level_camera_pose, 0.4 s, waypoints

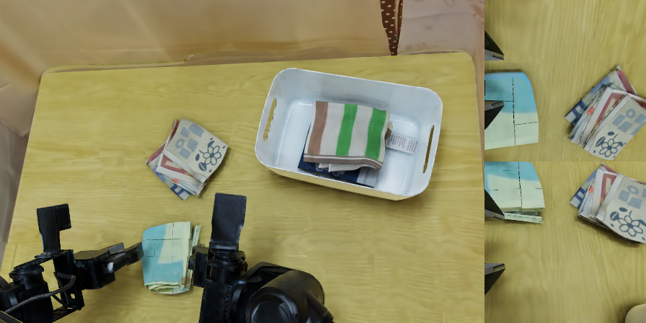R -211 781 60, -29 91 30, 94 33 -10, 45. L -392 798 69, 31 87 39, 95 -32 -3, 43. Camera 860, -19 94 28, 98 20 0
R447695265471591530594533490045 L402700267531587539595468497043

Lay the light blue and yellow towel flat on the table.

R450693266472591530594533490044 L405703266531588537594467500044
